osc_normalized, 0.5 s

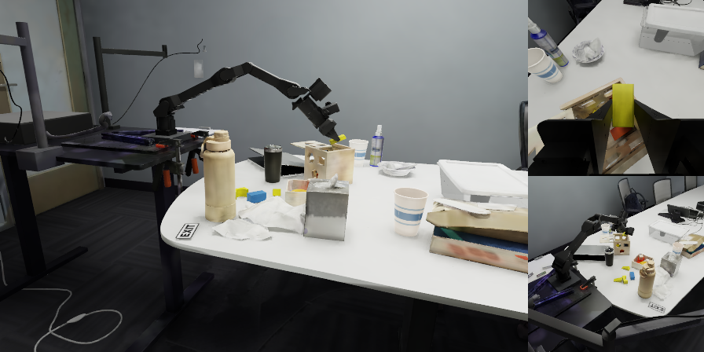R 657 139 181, 66 24 -71, 34 -94 0, 26. Camera 827 -1191 421, -31 91 -29, 95 33 0

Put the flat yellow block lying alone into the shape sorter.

[0.001, 0.015, -0.088, 0.001, 0.005, 0.007, 0.66]
